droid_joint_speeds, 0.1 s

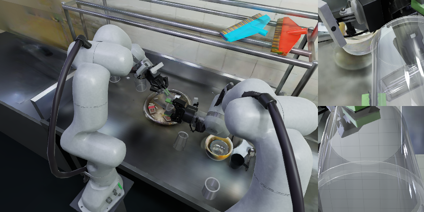R joints 28 23 5 -128 118 103 -64, 419 212 254, -2 100 6, -1 6 -100, 87. L joints 9 18 9 -111 -50 86 149, 507 245 263, -22 -85 -48, -94 32 -13, 6. Camera -274 -129 984, 64 35 -69, 48 -88 0

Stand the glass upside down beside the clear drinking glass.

[0.00, 0.04, -0.05, 0.07, -0.05, 0.00, 0.05, 0.00, 0.00, 0.00, 0.00, 0.00, 0.00, 0.00, 0.00, 1.00]
